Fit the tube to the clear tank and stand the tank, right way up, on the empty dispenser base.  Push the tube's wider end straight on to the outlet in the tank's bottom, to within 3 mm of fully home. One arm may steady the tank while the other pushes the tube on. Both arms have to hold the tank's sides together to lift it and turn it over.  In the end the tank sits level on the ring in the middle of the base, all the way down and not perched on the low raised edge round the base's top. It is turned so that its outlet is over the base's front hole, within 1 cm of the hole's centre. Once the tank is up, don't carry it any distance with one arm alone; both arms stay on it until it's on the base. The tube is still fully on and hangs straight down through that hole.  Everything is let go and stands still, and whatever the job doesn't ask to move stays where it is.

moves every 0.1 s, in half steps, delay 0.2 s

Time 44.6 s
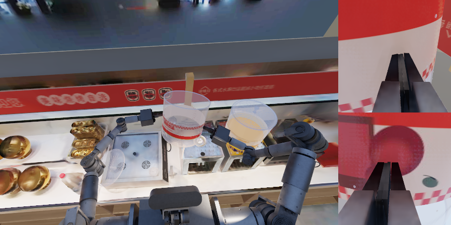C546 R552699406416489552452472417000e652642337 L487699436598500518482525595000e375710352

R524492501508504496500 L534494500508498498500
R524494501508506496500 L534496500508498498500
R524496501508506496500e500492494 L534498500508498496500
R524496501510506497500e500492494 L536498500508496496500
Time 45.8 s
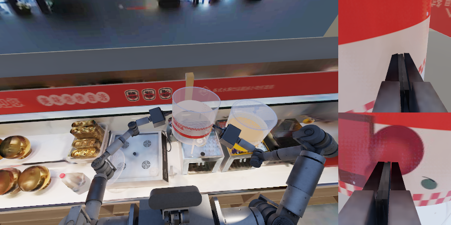C546 R568698407421486560440494420000e658641330 L505698441595490529471507596000e387719352

R524496495506508496500 L538498492506494496500
R524494495506506496500 L536498492504494496500
R522494495508506496500 L536496492504494496500
R522494495506508498500 L534496492504496496500
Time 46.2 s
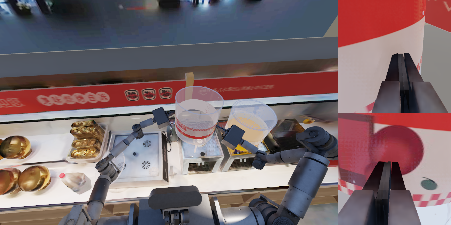C546 R574698406424486564436499423000e660641327 L510698441593486534466503594000e392724351

R514498497e498496496 L526498491
R512498497504504498500e498494498 L524498491502498496500
R512498497504504498500 L524498491504496496500
R514498495504504498500 L527498489502496496500
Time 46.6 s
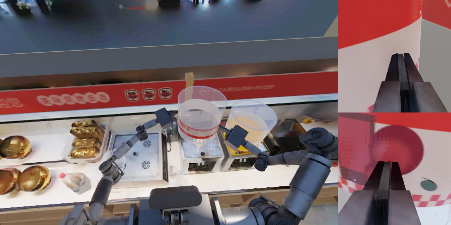C546 R578697405427485567432503426000e662640325 L515698442591483538462501592000e396727350

R514498495504504498500 L526498491502496498500
R512498497504504498500 L524498491502498498500
R510498497 L522498491502498496500
R510498497502504500500 L520498491
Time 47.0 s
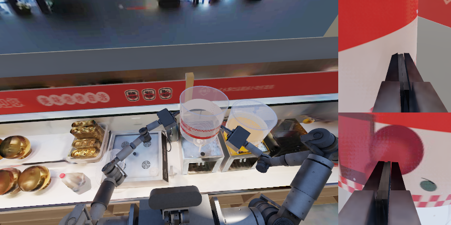C546 R581697404429484568430506429000e663640324 L519698442589481542457499590000e400730349

R508496498 L519498489500500498500
R506498498502502500500 L517498491
R506500498 L517498491502500498500
R504502498502502498500 L517498491
